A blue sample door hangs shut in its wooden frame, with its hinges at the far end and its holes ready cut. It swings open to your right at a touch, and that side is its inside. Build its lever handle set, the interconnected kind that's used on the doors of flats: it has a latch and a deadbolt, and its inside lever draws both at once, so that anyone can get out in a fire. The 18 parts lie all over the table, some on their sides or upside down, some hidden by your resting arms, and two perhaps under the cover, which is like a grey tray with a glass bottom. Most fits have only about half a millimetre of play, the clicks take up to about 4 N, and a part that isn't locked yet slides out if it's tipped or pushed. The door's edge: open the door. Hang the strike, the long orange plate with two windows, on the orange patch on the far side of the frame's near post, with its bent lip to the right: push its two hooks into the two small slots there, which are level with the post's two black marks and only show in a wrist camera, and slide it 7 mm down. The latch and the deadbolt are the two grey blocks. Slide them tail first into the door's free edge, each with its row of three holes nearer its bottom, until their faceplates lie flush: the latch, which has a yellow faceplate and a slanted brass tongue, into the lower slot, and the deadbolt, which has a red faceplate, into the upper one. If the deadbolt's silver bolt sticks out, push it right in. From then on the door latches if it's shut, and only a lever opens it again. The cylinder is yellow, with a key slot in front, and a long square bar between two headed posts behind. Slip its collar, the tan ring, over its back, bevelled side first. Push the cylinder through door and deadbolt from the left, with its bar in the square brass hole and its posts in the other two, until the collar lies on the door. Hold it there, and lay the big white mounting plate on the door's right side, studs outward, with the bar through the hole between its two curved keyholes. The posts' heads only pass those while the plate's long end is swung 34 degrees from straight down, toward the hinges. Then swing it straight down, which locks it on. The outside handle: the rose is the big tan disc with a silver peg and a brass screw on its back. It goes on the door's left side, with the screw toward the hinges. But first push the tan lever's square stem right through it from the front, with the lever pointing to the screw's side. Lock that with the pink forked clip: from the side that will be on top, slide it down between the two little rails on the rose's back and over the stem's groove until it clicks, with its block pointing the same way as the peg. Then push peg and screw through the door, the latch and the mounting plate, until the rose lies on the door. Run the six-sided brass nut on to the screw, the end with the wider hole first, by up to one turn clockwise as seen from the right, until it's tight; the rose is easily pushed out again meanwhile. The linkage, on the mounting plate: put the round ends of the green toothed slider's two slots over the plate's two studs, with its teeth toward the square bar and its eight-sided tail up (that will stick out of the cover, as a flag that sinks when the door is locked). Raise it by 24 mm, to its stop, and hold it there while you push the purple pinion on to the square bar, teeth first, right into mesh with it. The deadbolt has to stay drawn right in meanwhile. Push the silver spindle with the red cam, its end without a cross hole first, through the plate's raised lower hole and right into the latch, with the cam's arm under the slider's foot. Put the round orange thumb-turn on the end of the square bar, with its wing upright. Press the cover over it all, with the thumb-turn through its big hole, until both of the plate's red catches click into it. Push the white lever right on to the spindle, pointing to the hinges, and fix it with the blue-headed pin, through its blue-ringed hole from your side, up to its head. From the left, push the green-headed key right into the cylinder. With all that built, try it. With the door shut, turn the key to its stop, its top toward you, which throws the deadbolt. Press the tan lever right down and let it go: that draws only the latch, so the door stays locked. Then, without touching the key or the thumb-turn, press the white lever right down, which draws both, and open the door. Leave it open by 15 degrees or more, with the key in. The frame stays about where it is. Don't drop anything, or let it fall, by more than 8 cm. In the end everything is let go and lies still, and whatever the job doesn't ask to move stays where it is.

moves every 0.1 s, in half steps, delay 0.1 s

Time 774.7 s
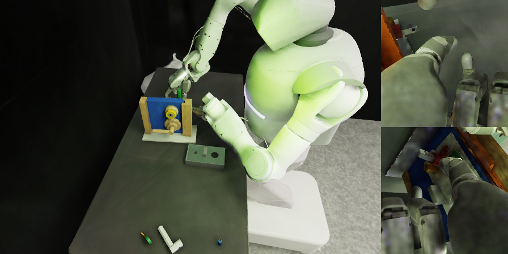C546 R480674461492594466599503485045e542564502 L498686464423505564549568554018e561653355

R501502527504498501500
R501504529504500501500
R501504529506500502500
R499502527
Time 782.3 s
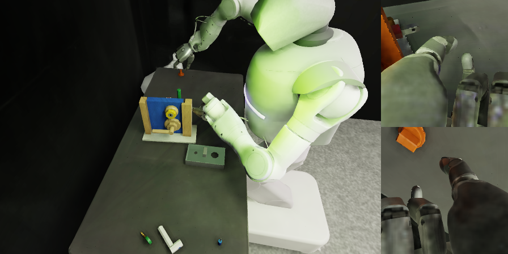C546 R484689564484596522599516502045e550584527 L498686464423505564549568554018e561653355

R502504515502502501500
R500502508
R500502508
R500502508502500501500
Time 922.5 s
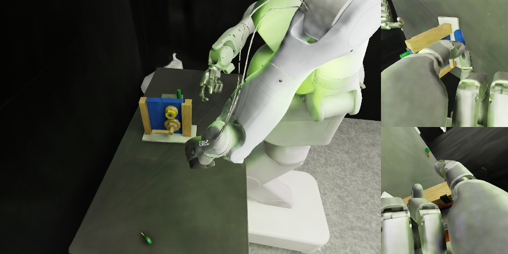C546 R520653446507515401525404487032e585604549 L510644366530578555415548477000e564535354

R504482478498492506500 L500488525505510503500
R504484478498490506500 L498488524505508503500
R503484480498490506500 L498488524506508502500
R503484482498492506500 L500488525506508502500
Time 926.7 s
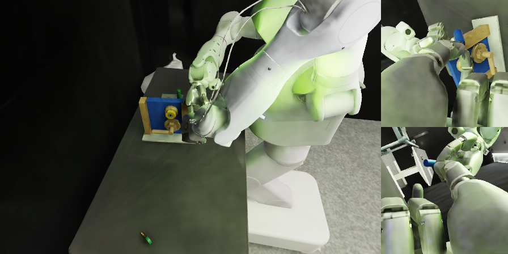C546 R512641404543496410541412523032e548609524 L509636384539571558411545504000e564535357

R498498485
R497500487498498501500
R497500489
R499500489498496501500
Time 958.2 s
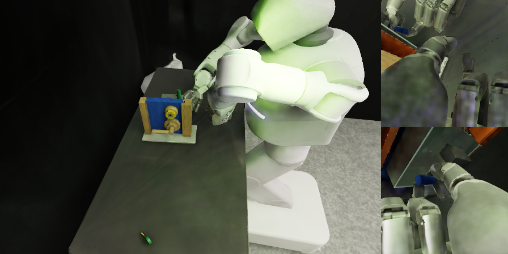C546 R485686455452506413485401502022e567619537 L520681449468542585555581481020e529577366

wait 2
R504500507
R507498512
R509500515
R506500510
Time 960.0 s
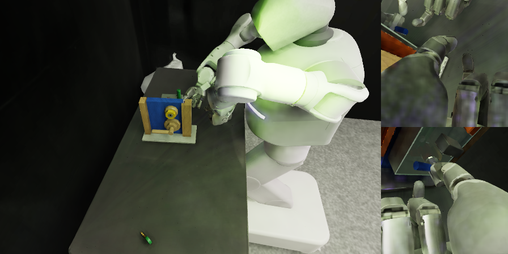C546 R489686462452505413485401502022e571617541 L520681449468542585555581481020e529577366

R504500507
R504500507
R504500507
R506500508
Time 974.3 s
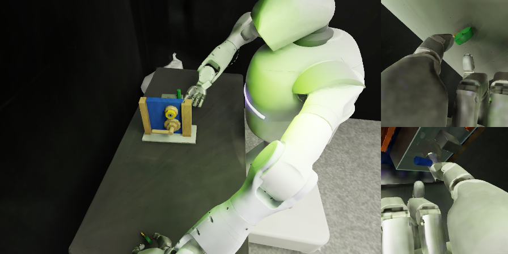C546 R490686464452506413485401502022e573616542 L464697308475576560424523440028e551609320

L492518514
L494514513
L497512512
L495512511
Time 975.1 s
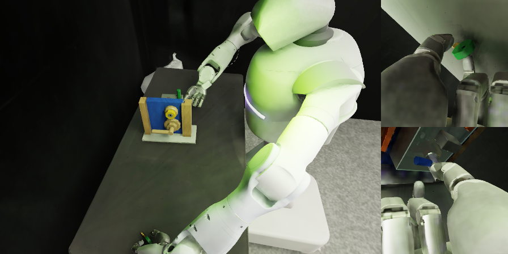C546 R490686464452506413485401502022e573616542 L462702312475576560424523440028e550614322

L499500502500500500495
hold
hold
hold
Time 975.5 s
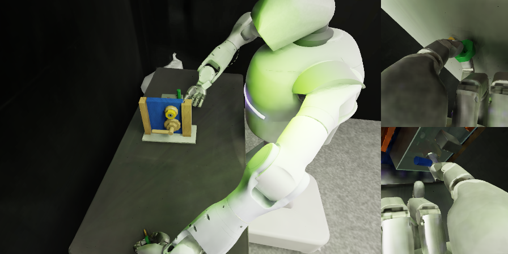C546 R490686464452506413485401502022e573616542 L462702312475576561423523440006e550614322

L500490500
L500478500
L499470498
L499470498
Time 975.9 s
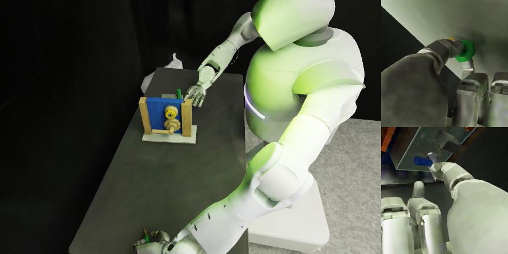C546 R490686464452506413485401502022e573616542 L462699312476576561423523440006e550611321

L499472498
L499472498
L498472499
L500484500
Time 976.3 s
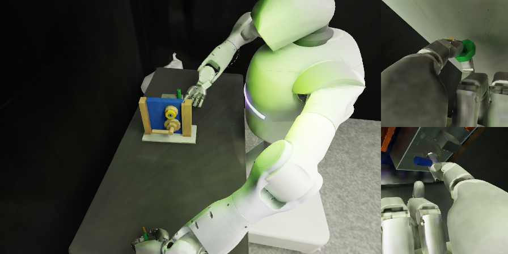C546 R490686464452506413485401502022e573616542 L462694312476576560423523440006e552607318

L500494500e508502494
hold
hold
hold
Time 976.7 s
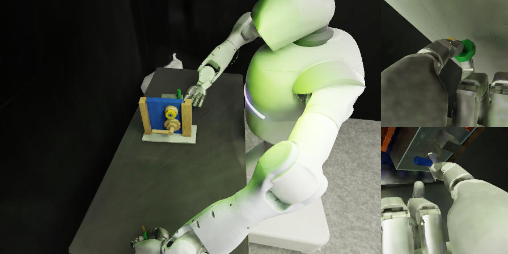C546 R490686464452506413485401502022e573616542 L462692312475576560423523440006e554605316

hold
R506496510500500500537 L502492507502502501497
R514494518502500501537 L502484515
R517494523501498502519 L502480517499504502497
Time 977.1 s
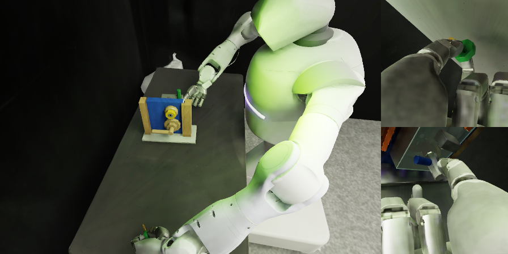C546 R491685465452506413485401502048e574616542 L462691313476575561423523441006e554605316

R510496517 L501486513
R505492503501498502500 L500490515502502501497
R506488493503496505500 L502492523502502501497
R505486495504494507500 L504492526501504502497
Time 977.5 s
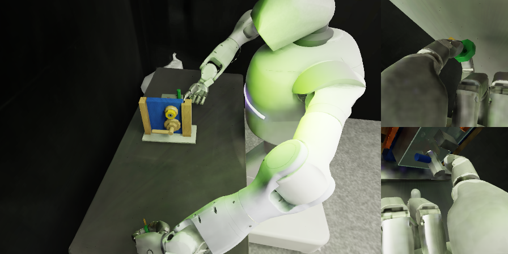C546 R493684467453506412487401501057e577614544 L462689317477575562421523443006e556602314

R505486495504494507500 L502492525
R506486493505494505500 L502492525501504502497
R506486493505494505500 L504492526501506502497
R505486495502494507500 L504492526
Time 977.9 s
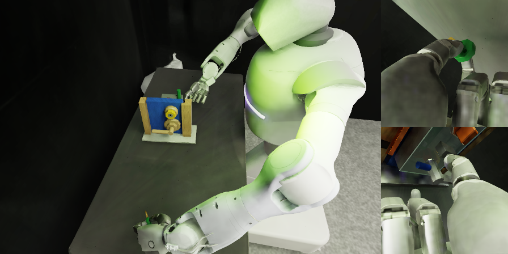C546 R495681466457506410492400497057e577612545 L463687323478574564419523445005e557600313

R505486495502494507500 L502492525501504502497
R506486493503494505500 L502492525
R504486493505496505500 L504492526501504502497
R504486493504496507500 L504492526501506502497
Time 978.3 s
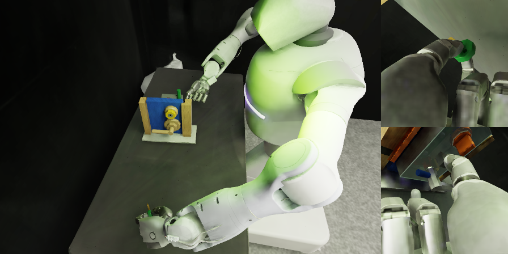C546 R496678465461507408496400495057e578611545 L464686328479573565418522448005e558599313

R505486495502494507500 L504492526
R505486495502494507500 L501490527501504502497
R506484493504494507500 L502492525501504502497
R506484493504494507500 L504492526501504502497
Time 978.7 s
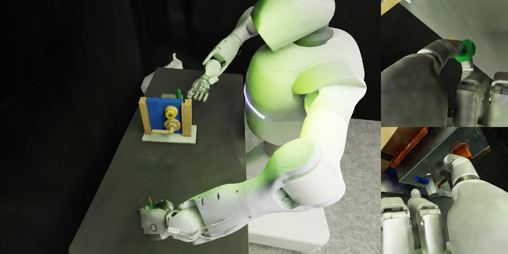C546 R497675463464507407502400492057e579610546 L465684334480572566416522451005e558598312

R503492497 L502494515
R503492497501496502500 L500494515499504502497
R506488493503494505500 L503494521
R506486493504494507500 L503492528501504502497
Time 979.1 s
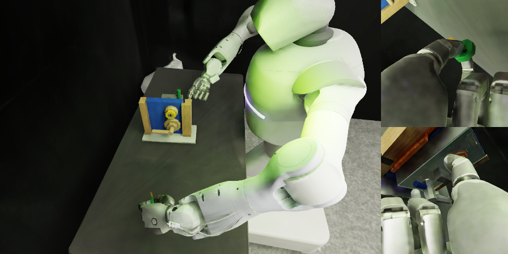C546 R498673462466507406505401490057e579609546 L465683337481572567414521453005e559597312

R506486493504494507500 L504492526501504502497
R506486493505494505500 L502492525501504502497
R506486493503494505500 L502492525502504501497
R503486495502494507500 L503492528502504501497
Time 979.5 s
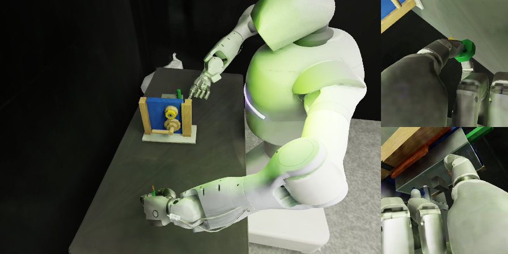C546 R499670461471509405510401488057e580608547 L466682344482571568412521456005e559596312

R506484493504494507500 L503492528501506502497
R503490497 L500494515
R503492497501498502500 L500494516
R505488495503496505500 L502494525501504502497
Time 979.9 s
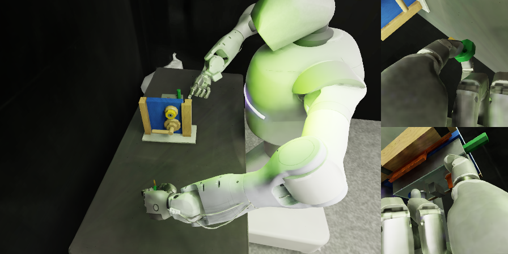C546 R500667459474510404515402486057e581607547 L467681348484570570411520459005e559596312

R506486493504494507500 L503492528
R504486493504494507500 L503492528501504502497
R506486493503494505500 L502492525501504502497
R505486495503494505500 L503492528501504502497
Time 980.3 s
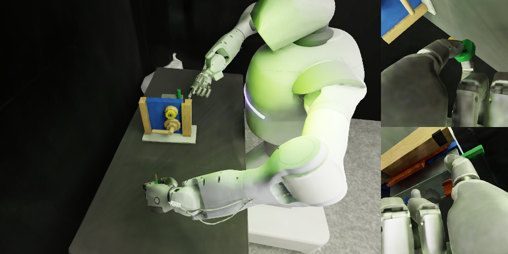C546 R501665458477511403519403485057e581607548 L468679353485569571410520461005e559596312

R506486493504494507500 L503492528501504502497
R506484493504494507500 L503492528501506502497
R503490497 L500494516
R501492496501496504500 L500494516
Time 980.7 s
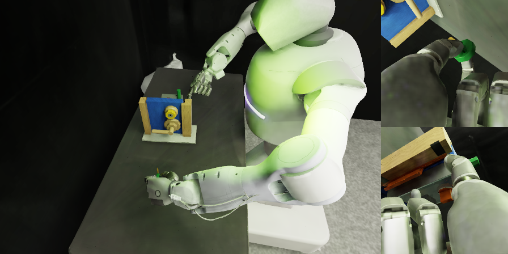C546 R503662457481513403524404483057e582605548 L469678359487568572408519465005e558595312

R503490495503494505500 L502492523501504502497
R506486493505494505500 L503492528
R506486493504494507500 L503492528501504502497
R505486495502494507500 L503492528501506502497
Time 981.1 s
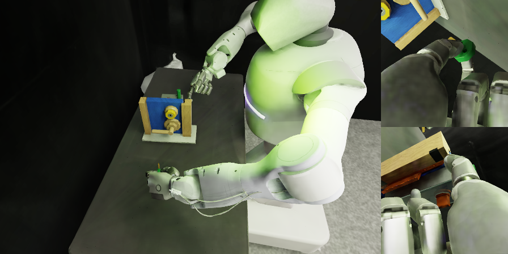C546 R504660456484514402528406482057e582605548 L469677364488567573407518467005e557595313

R505486495502494507500 L503492528
R503488495504494507500 L501490527501504502497
R504488493505494505500 L501492527501504502497
R503492495 L502494517
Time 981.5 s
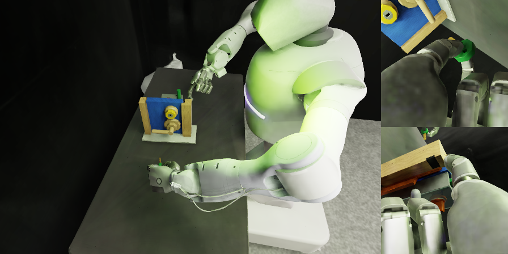C546 R505657454488516402534408481057e583604548 L470675370489567574406517470005e556594313

R503492497501498504500 L502494517500504500497
R505490497502496507500 L502494523501504502497
R505488495504494507500 L503492528501504502497
R503488495505494505500 L503492528502504501497
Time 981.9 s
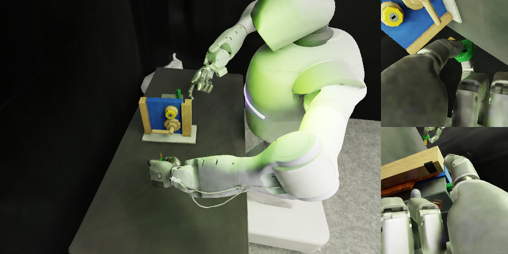C546 R506656454490517402537409480057e583603549 L471674374490566575405517473005e555594314

R503488495503494505500 L503492528501504502497
R505490495503492505500 L503492528501504502497
R505490495505492505500 L503492528501506502497
R505488495504494507500 L503492528
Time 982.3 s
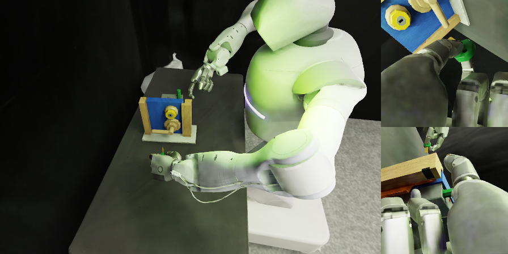C546 R507653452494520402542411480057e583603549 L471673380492565576404516476005e554594315

R503492497 L502496517
R503494497501496502500 L500496516501504502497
R503492497503494505500 L502494523
R503490495504494507500 L503492528502504501497
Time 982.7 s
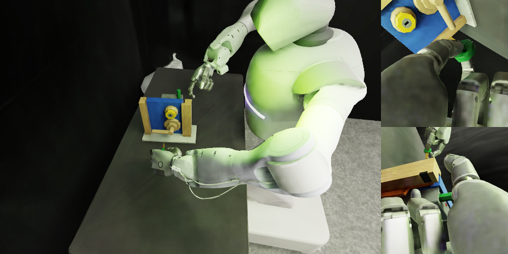C546 R508652452497522402545413479057e583602549 L472672384493564576403515479005e553594316

R503490495504494507500 L503492528501504502497
R505490497503494505500 L503492528501504502497
R505492497503494505500 L503492528501506502497
R505492495505494505500 L503492528
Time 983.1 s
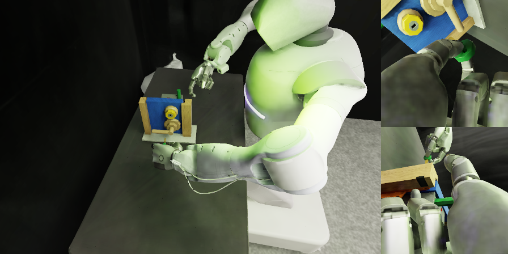C546 R509650451500524403550416479058e584602549 L473670390495563577403514482005e551593317

R505490495505492505500 L503492528502504501497
R503494497501496504500 L502496515
R501494498501496504500 L502496517499504502497
R503494497505494505500 L504494524
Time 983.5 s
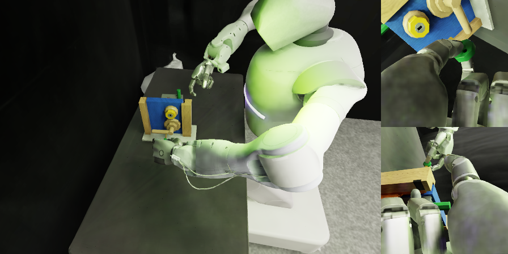C546 R510649450504526404554418480058e584601549 L473669395497563578402514485005e550593319

R505492497505494505500 L503492528501504502497
R505492495505492505500 L503492528503504503497
R505492495504492507500 L503494528502504501497
R505492495504492507500 L503492528502506501497
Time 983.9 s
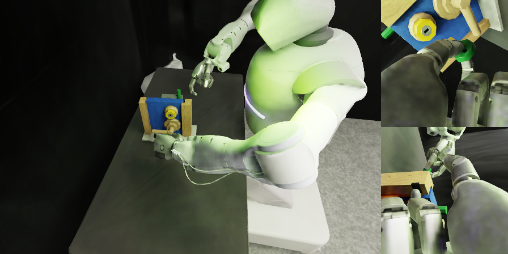C546 R511647449507530405558421480058e584601549 L474667400498562578402512488005e548593320

R503492497505494505500 L503492528
R503492497503496503500 L503494521501502502497
R505492495503492505500 L503496521501504502497
R507490496506488510500 L504494526
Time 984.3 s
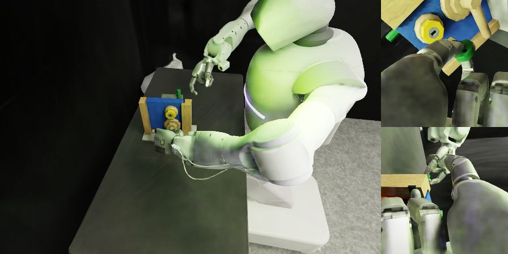C546 R512646449510533406562424480058e583600549 L475666405500561579401511491005e546593322

R507490496508488510500 L503492528502504501497
R508490494506488510500 L503494528501504502497
R505492495504490507500 L503496521
R506490493508488510500 L503498521
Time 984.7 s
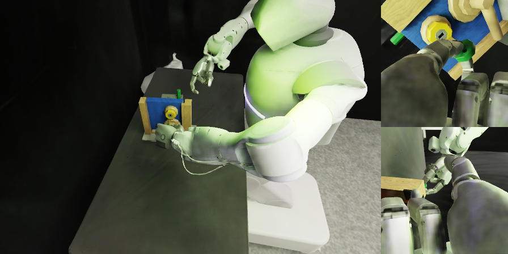C546 R513644448516538409568429483058e583600549 L476665411501561579401511493005e544593324

R508488492511484513500 L501498521
R510488492509484513500 L501498521
R507492496506490508500 L501500513
R507492496508488508500e492484498 L501500504
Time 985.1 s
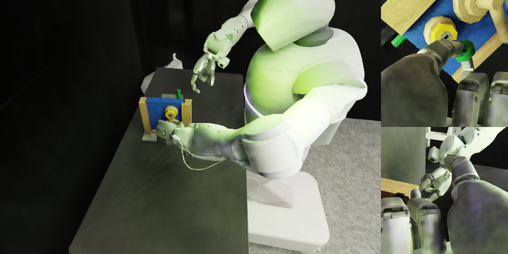C546 R515642446522545413575436485058e582599549 L476665415501561579401510494005e543593326

R510492494510482511500e488482497
R508490494509482513500
R507492496509484513500
R509492496511484513500
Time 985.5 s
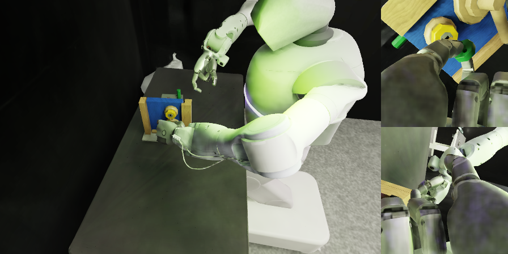C546 R517641446527553419581443490058e580596548 L476665415501561579401510494005e543593326

R509494496510484511500
R505496497506488508500
R505496497506488508500
R507496496508488508500
